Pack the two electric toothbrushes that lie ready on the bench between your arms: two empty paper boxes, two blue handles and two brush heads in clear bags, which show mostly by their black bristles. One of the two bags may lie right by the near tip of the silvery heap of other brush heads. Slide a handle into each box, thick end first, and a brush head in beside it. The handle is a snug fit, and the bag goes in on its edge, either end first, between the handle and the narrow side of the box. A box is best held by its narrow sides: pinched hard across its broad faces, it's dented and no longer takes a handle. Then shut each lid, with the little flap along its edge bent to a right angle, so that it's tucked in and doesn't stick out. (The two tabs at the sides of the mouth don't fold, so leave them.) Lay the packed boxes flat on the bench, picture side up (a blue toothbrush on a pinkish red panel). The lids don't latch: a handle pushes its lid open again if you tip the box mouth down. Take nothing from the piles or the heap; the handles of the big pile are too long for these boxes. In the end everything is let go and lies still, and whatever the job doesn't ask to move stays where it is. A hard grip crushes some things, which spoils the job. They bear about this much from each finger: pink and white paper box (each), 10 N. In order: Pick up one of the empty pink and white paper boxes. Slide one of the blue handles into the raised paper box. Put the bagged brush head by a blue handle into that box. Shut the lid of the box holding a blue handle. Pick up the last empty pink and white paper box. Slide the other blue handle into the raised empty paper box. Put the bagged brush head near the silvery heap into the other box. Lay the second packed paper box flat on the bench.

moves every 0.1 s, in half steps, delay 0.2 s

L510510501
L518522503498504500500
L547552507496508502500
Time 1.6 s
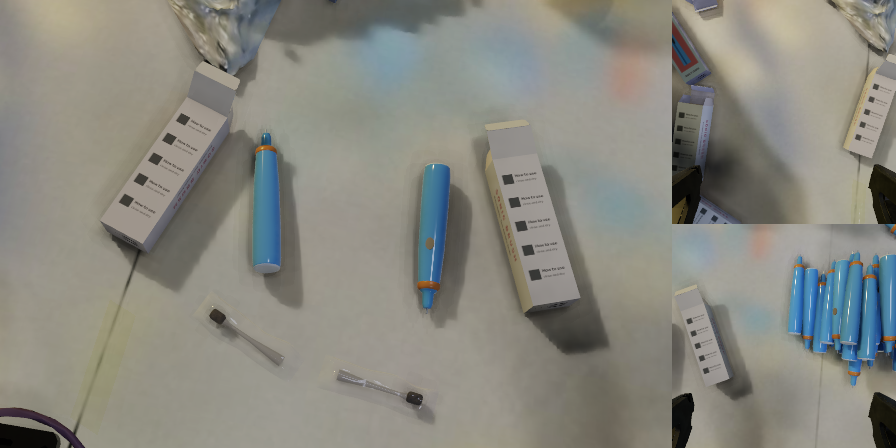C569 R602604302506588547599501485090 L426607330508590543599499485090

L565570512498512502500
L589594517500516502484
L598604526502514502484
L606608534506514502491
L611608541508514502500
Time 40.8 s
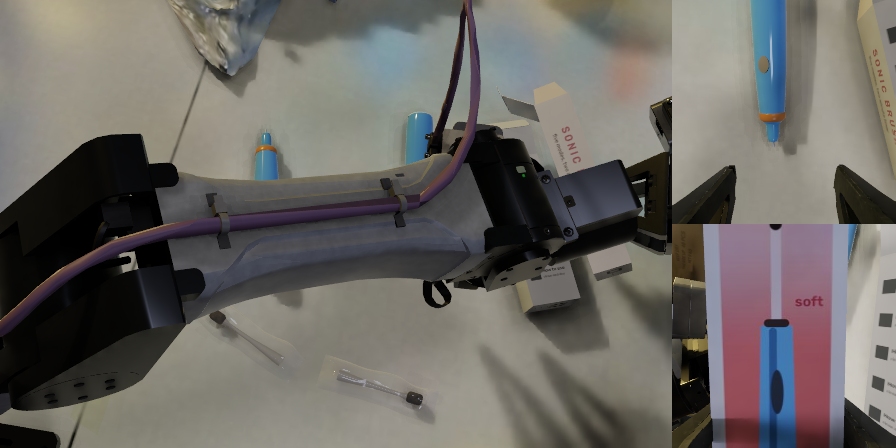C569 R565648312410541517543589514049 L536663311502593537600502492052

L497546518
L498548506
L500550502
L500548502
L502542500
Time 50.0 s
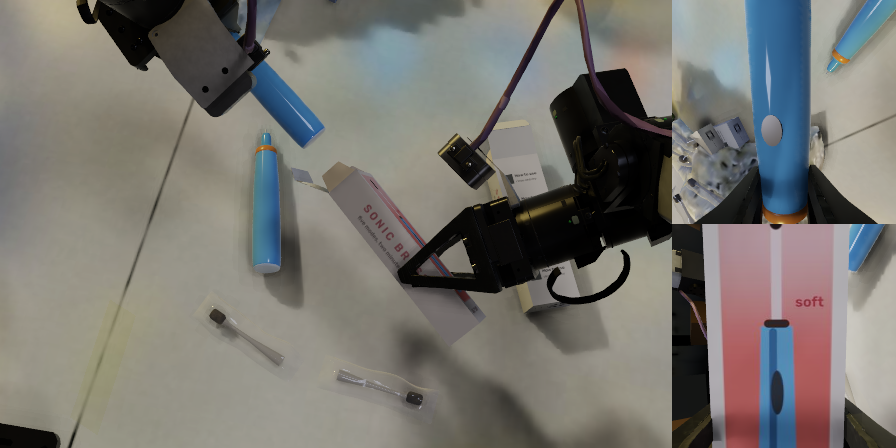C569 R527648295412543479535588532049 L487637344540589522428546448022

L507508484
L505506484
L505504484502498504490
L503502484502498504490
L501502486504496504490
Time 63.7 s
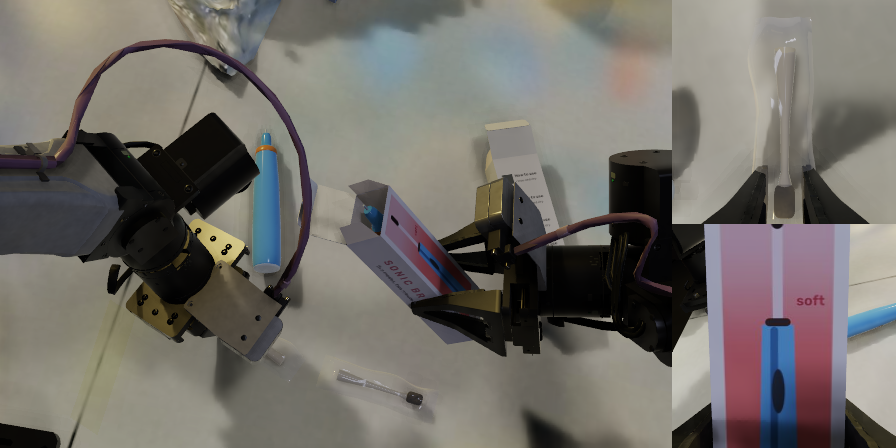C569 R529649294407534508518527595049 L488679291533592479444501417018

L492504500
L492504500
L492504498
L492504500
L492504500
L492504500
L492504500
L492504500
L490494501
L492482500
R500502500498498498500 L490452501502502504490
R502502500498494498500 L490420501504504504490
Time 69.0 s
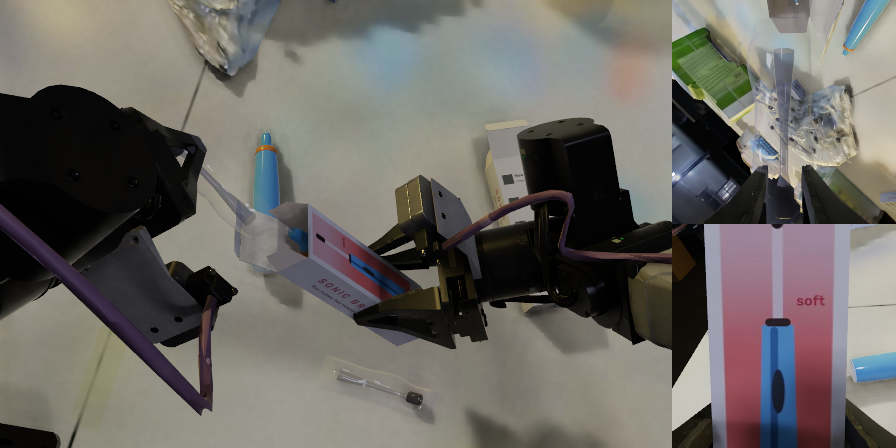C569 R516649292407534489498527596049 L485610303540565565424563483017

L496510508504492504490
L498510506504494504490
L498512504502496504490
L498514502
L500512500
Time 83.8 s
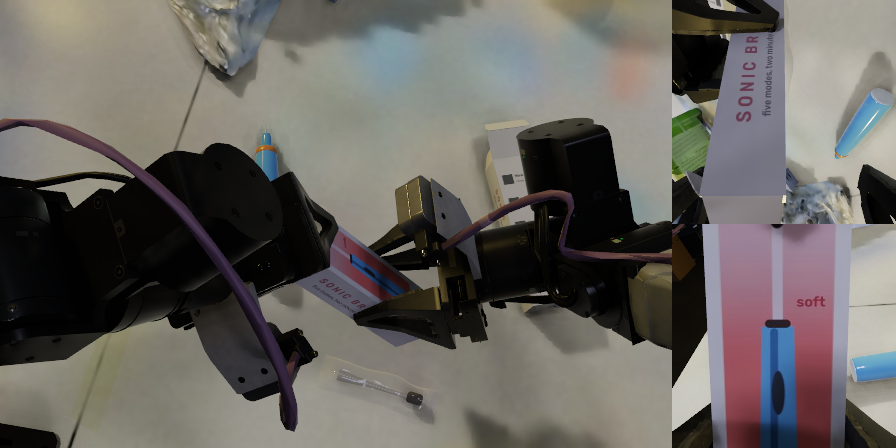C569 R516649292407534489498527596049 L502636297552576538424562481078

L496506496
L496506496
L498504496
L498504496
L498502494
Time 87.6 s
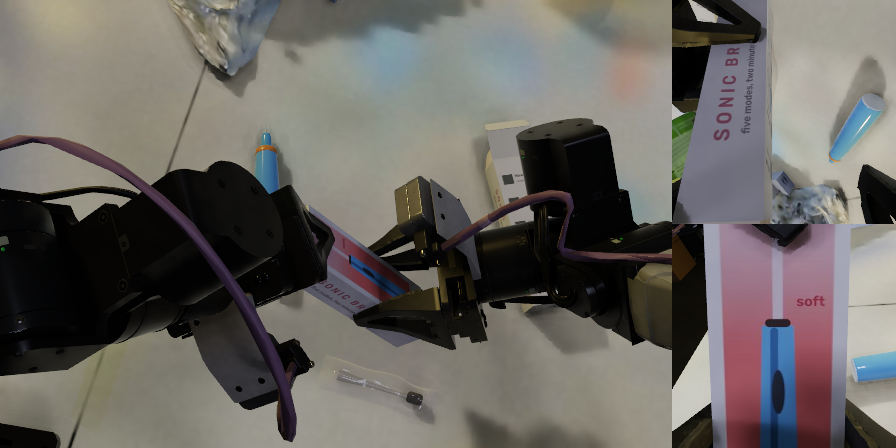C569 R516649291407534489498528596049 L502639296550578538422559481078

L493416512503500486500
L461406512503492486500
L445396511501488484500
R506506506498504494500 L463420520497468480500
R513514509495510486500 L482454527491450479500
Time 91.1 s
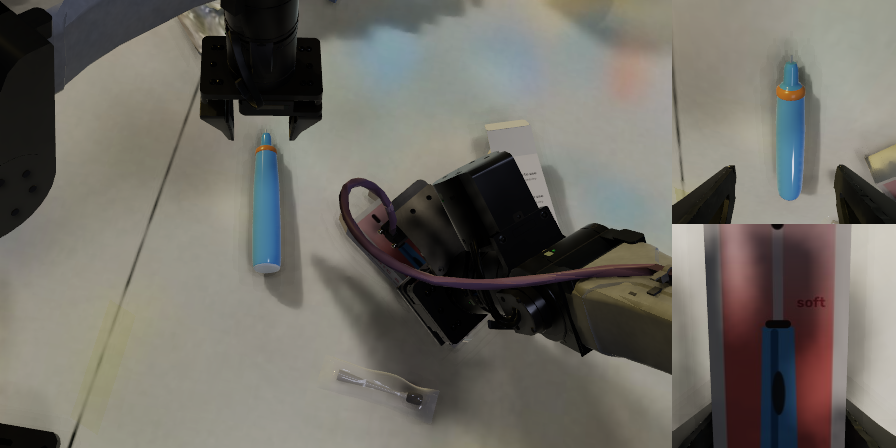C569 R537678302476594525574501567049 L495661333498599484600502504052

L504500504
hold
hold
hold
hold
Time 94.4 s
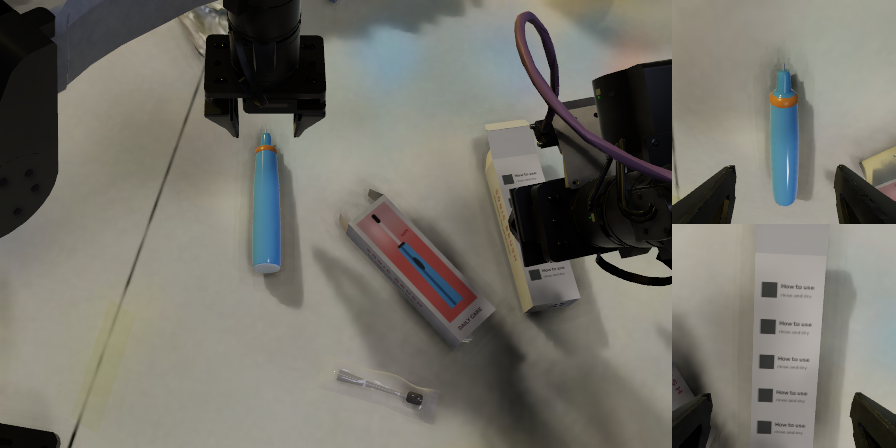C569 R564661314492595532598500522071 L496661334500599486600501504052

R503488514
R501486514
R501486514
R501488512
R500494508
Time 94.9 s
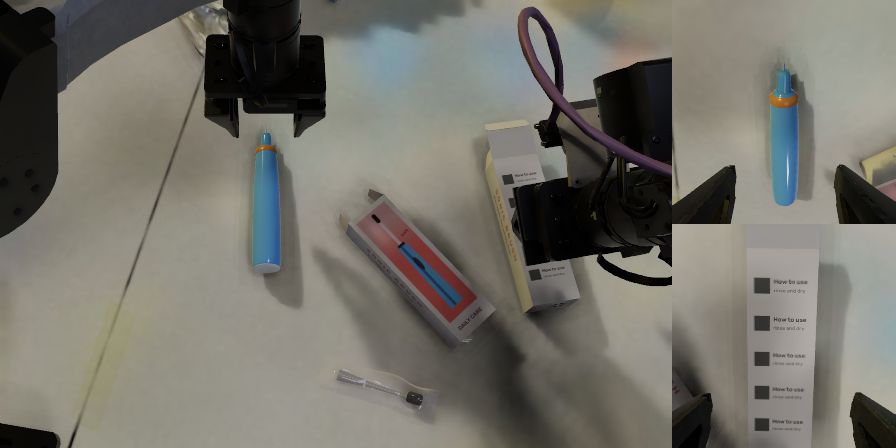C569 R565661314493595531598500520071 L496661334500599486600501504052

hold
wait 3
R500510500 L500508500
R500520498 L500518500
R500544496 L500542500
R500562494500502502500 L504558502
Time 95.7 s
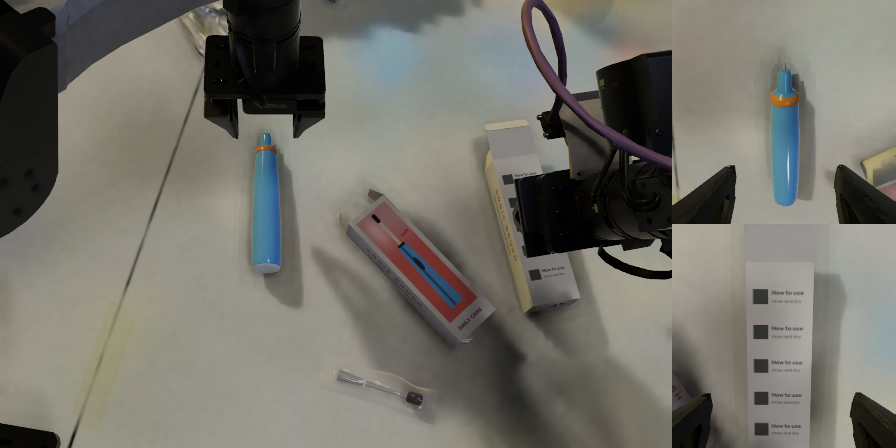C569 R565660315494595532598500519071 L495662334499599485600502504052

R500564492 L506554506
R498554496 L511550509
R496540504 L511548513
R496536504506500502500 L509548510
R496534500 L508546508
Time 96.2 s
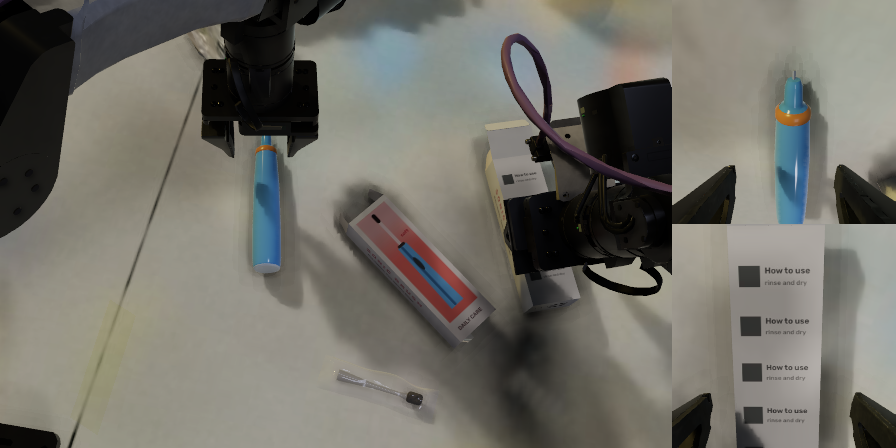C569 R565669313494595530598501518071 L494669333499599485600502504052

R498530498 L506544506
R498526498 L506542504
R498526496 L504540504
R498526494 L504538502
R498528492 L504538502
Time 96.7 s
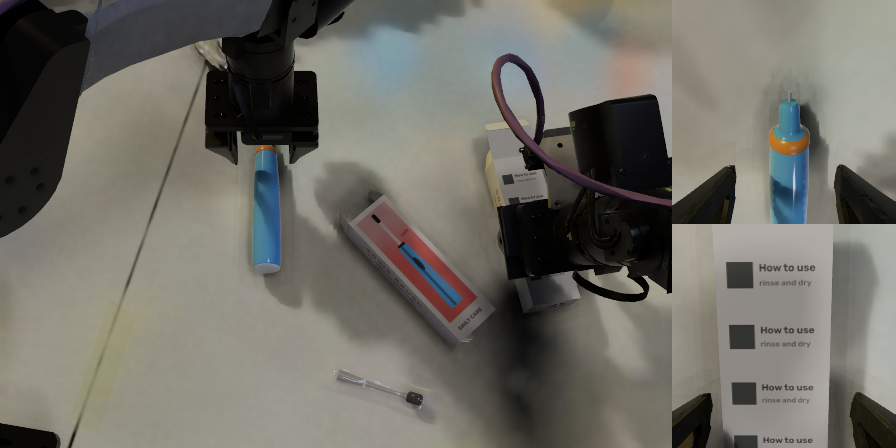C569 R565674314494595531598501518071 L495674333500599486600501504052

R498522494 L504534502
R498516494 L504528502
R500510494 L502524500
R500510492 L502522500
R499510490 L502522498
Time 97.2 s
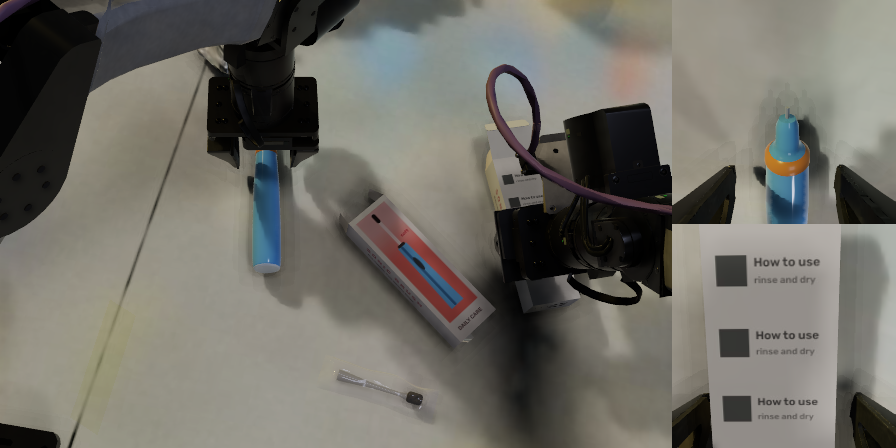C569 R565677314494595532598501518071 L495677333500599487600500504052

R499510490 L502520500
R500508492 L502516500
R500504498 L502510500
L502504500
hold
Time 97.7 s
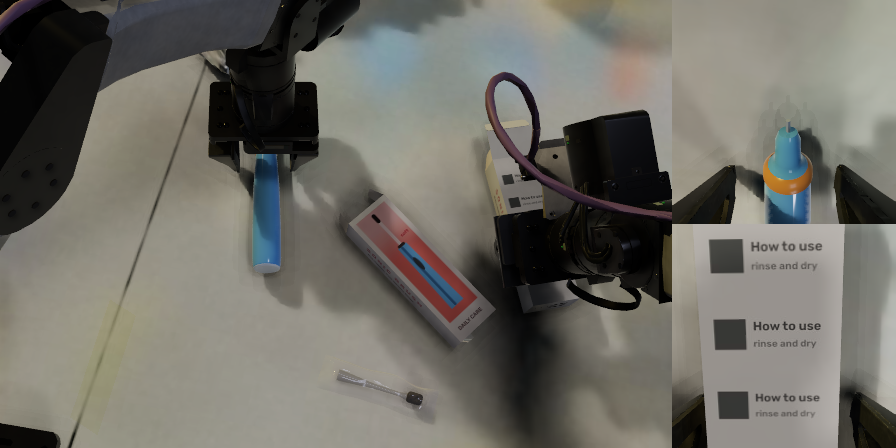C569 R565678313494595532598501518071 L495679333500599486600501504052

hold
hold
hold
R500500498498500500476 L502500500500500500460
R500500498498500500476 L502500500500500500460
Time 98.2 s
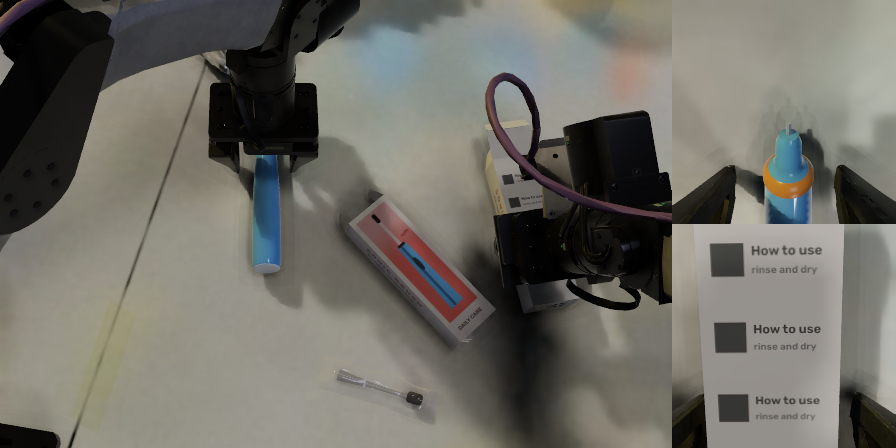C569 R565678313493594532598501518071 L495679333499599486600501504052

R500500498500500500487 L502500500500500500467
L502500500500500500479
L502500500500500500479
L502500500500500500479
hold
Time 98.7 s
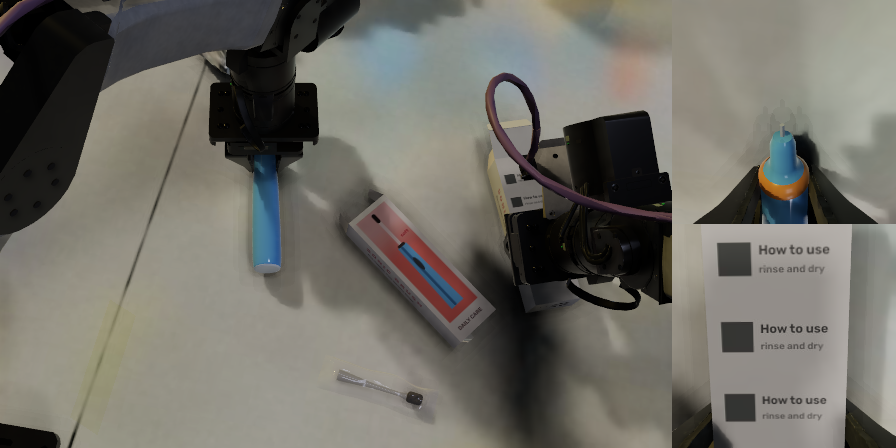C569 R565678313494594532598501518049 L495679333500599486600501504022

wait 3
R500490498 L500488500
R500478498 L500478500
R496452496498498502500 L498448504502498498490
R490424497496496506500 L494418506504496496490
R466410494493490524500 L479392517513482489490
R445412487488482541500 L466370528525468482490
R414426461476470564500 L447344545542446469490
R390432442465460580500 L432336562554430461490
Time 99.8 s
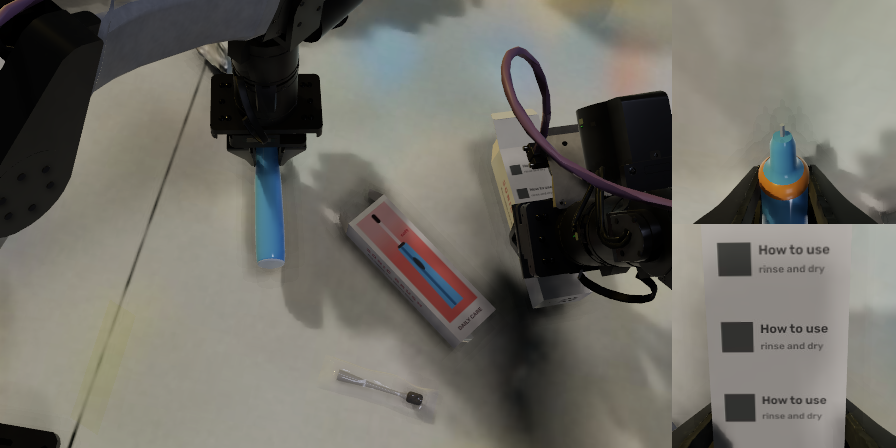C569 R563669313489595531598505519049 L495673334501599487600500507022

R370426434462454594500 L428340572559422456490
R360420432460450605500 L435346580561422456490
R362420430460450607500 L458376571556434463490
R366414432462454604500 L473402554548444469490
R388416445469462592500 L500444526535462480490
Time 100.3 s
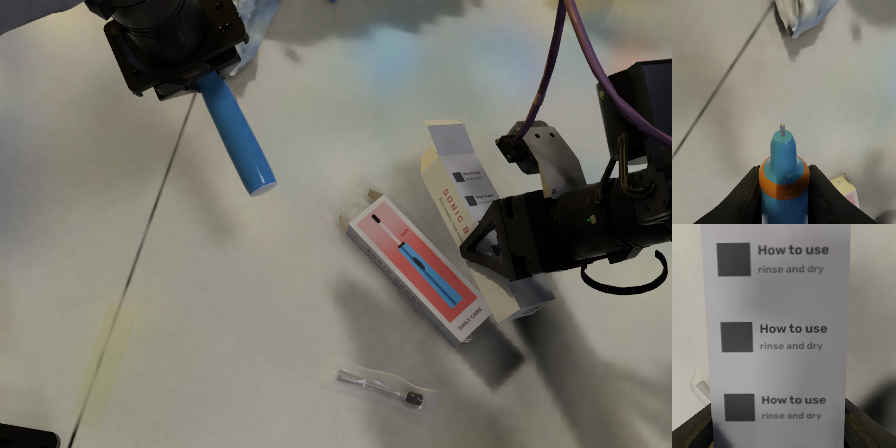C569 R545660304444582505579552532049 L482646342521596520586473543022

R407418457477470578500 L520470505525476486490
R438432476487480557500 L528480498519486491490
R461444486492490541500 L524478499517490491490
R478456495498494526500 L509468511517492491490
R484466499497496520500 L499464516518492493490
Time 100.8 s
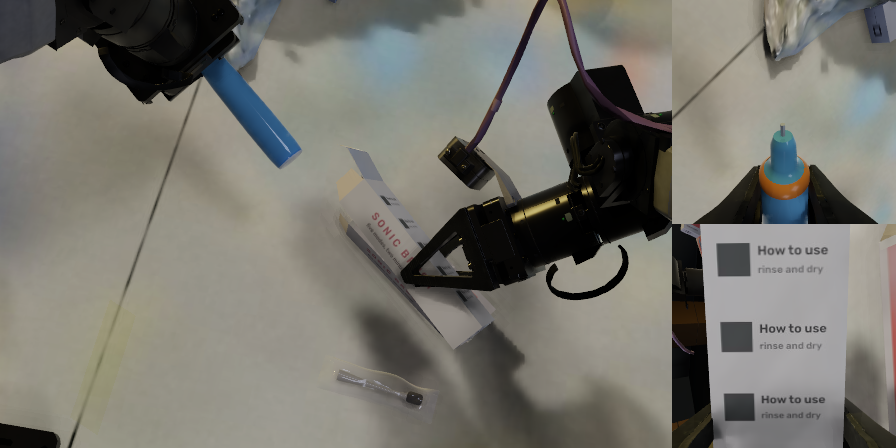C569 R529652296417551479544584532049 L484643342522591534575461554022

R488470501499498516500 L495462516518494493490
R488474501499498514500 L495464514516496493490
R490478501499498510500 L497464514516498495490
R494484500498498508500 L497464512516498495490
R496492498 L497468512514498495490
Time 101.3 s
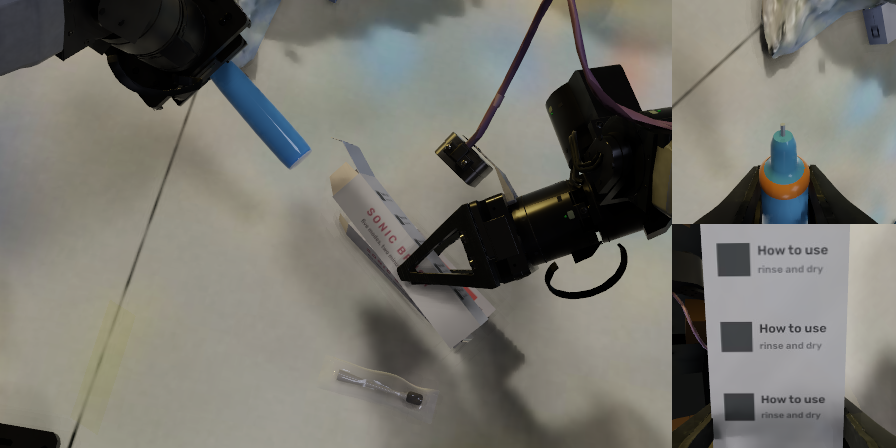C569 R527649296413545478537587532049 L485643342522591536573460556022

L496480508510500497490
L498494506
R502504498 L498504502
R502504500 L498504502
R502504500 L498504500
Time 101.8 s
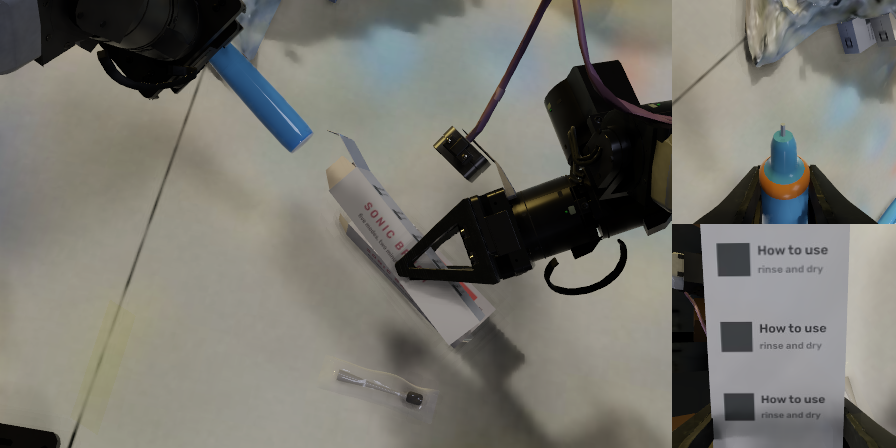C569 R527647296412542477534589532049 L484638343525587542571454553022

R502504500 L500504500
L500504500
L500504500
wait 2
L502504500
L502504498
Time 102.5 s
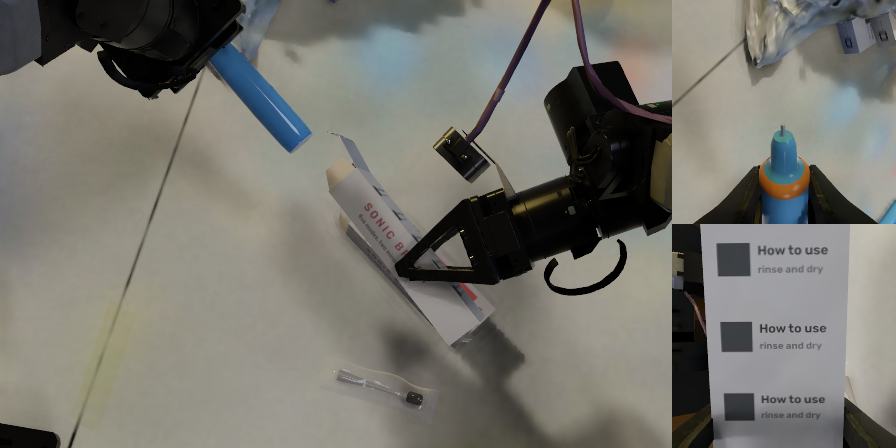C569 R527647296412542477534589531049 L484638344524587542572454553022

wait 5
L504498496502496504490
L510494491509494510490
L521486481515490515490
L528480472519488519490
L523482477515486515490
L509484483511486509490
L502482502506486506490
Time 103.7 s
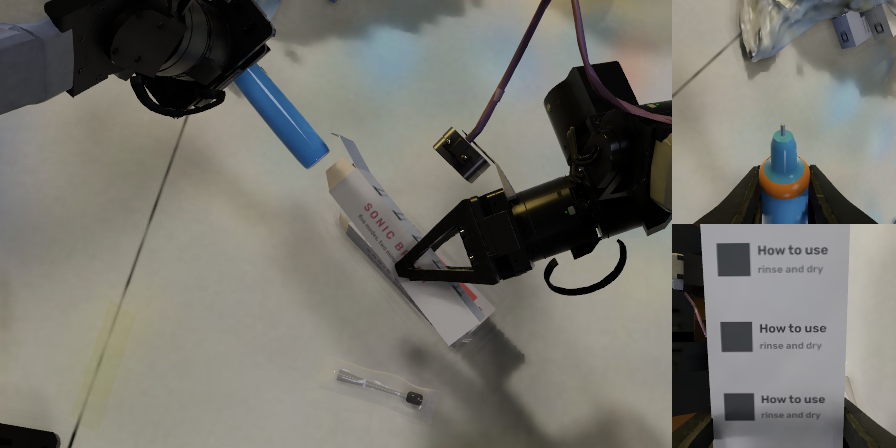C569 R527647296412542477534589531049 L490638339518586547575457550022

L505478514504490502490
L513470523504492502490
L522466525502494500490
L515472519
L505480510500498498490
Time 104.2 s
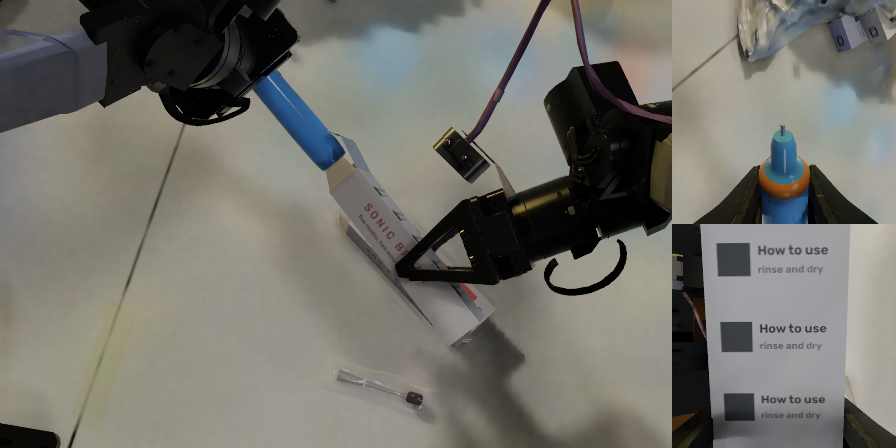C569 R527647296412542477534589532049 L492636340514585550574458552022

L488494503496500498490
L482500503492502496490
L484502501492504492490
L484506499490506493490
L488508493487510491490
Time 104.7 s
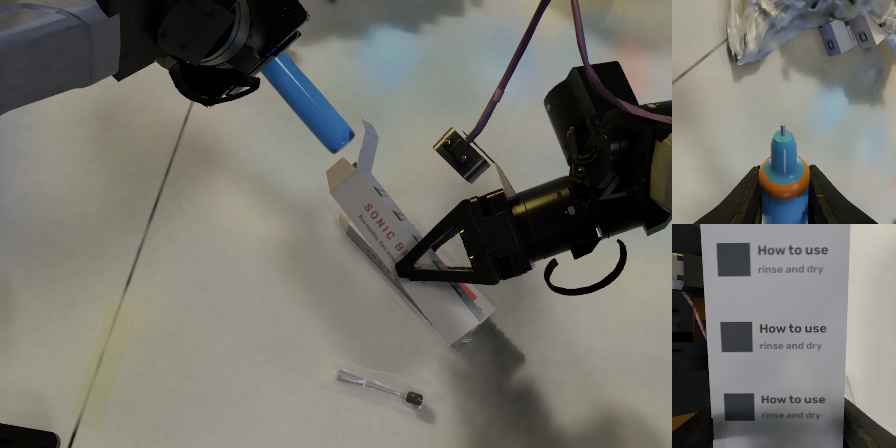C569 R527647296412542477534589532049 L493635343514586550573457553022

L492502492489512489490
L496498492489512489490
L500492492493510490490
L506486492497508490490
L506484492500506492490
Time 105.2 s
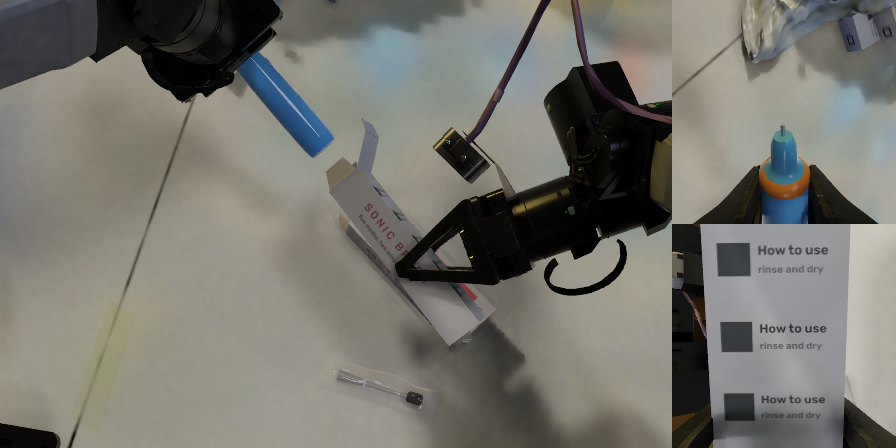C569 R527647296412542477534589532049 L489639343518589542574460554022

L504484492502504494490
L504484494502502494490
L502482496502502494490
L502482498504502494490
L502484498
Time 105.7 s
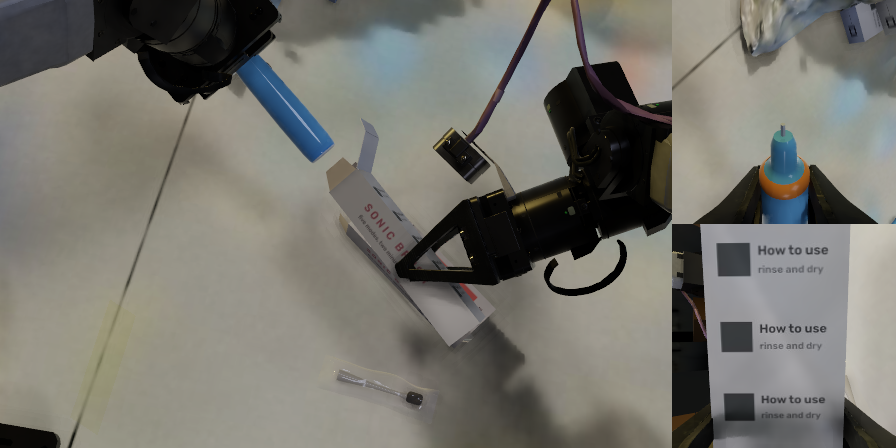C569 R527648296412542477534589531049 L490639342520589540574459553022

L500492500
hold
hold
hold
L504504498
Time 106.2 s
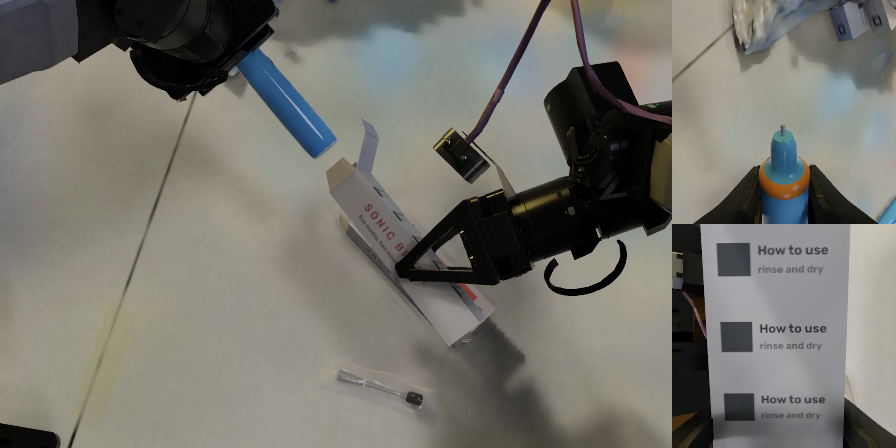C569 R527648296412542477534589531049 L490636342523588542573456552022

L508506494
L509508487
L511508487
L511506487
L513502487
L511502487
L509500489
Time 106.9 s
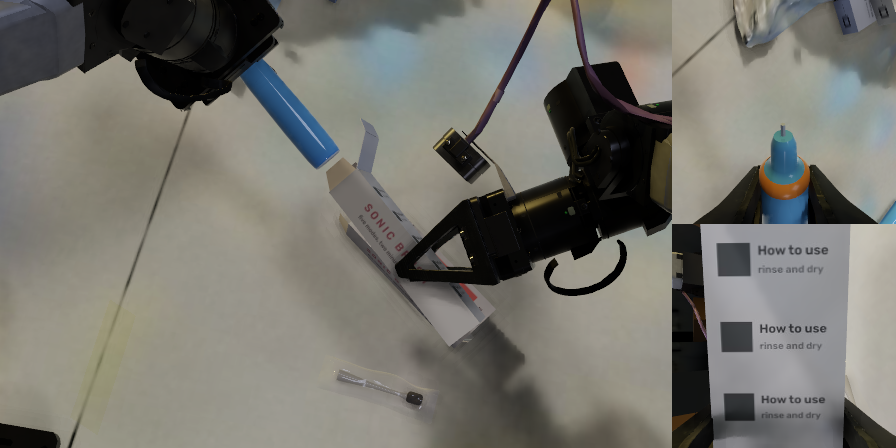C569 R527648296412542477534589531049 L491638340523589540574457552022

L509498489
L510498491
L508498492
L509498489
L509498489504494502490
